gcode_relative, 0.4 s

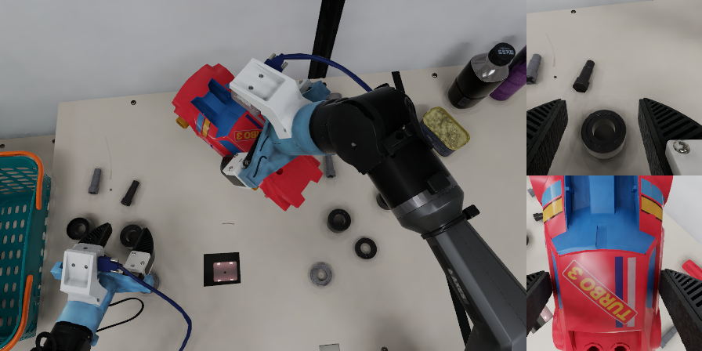R 408 -52 228, 39 44 -81, 73 -68 -1, 95. L 322 201 52, 85 -23 -47, -26 -97 0, 61. Camera 169 -44 723, 33 -3 -94, -11 -99 -1

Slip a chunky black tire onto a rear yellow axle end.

T1 G91 G1 X0.0 Y0.0 Z0.0 A0.0 B0.0 C0.0 S53.7
T2 G91 G1 X-0.6 Y0.4 Z-16.6 A0.0 B0.0 C0.0 S60.3
